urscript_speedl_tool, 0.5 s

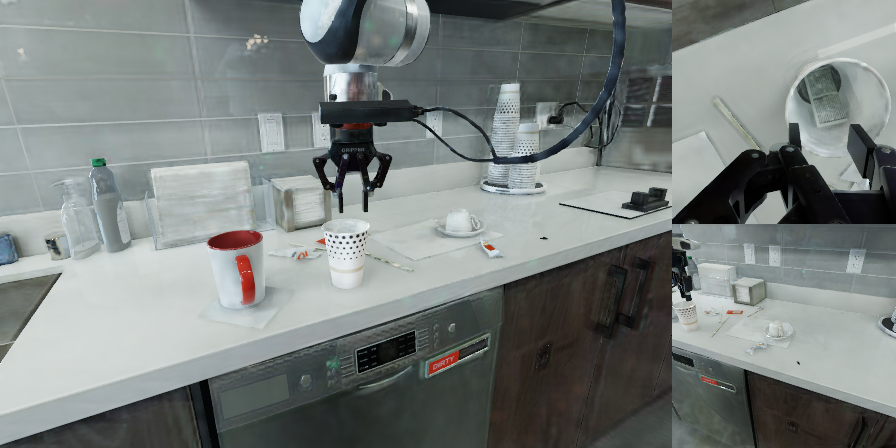R 25 162 602, 0 100 -2, -100 0 -8, 40. Camera 310, -1 31 95, 100 4 0

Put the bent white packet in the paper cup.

speedl(in_tool([-0.104, -0.245, -0.007, -0.03, 0.33, 0.17]), a=5)
rq_move(87)
